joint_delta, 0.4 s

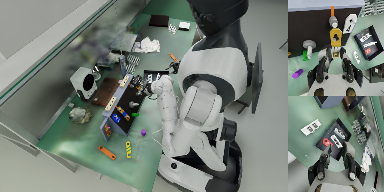R joints -37 14 -21 -131 -76 22 -3, 260 -289 128, 71 41 -57, 70 -46 55, 35. L joints 77 -78 -38 -122 89 50 -73, 344 -3 160, 63 -22 -74, -12 -97 19, 23. Camera 48 628 995, 26 -56 -79, -91 -41 0

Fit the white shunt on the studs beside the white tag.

R500500500500500500500501 L528406509558681510447477
